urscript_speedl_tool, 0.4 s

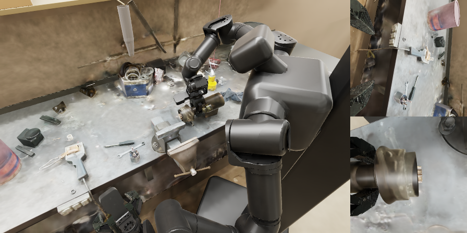R 115 774 831, 3 97 25, -37 -22 90, 50. L -227 688 272, -54 59 60, 74 -1 67, 95. Camera 826, 0 70 72, 100 1 0

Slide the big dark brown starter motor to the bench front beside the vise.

speedl(in_tool([-0.007, -0.008, -0.003, 0.02, 0.02, -0.01]), a=5) # right
rq_move(235) # right
speedl(in_tool([0.000, 0.000, 0.000, 0.00, 0.00, 0.00]), a=5) # left
rq_move(0) # left
